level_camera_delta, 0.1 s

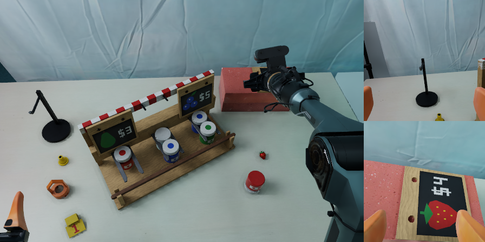R 264 584 601, 11 61 79, 98 -19 1, 71. L -363 497 182, -10 -2 100, 99 13 10, 100. Camera 746, 0 80 60, 100 0 0

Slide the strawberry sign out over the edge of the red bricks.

R504499509502501498499
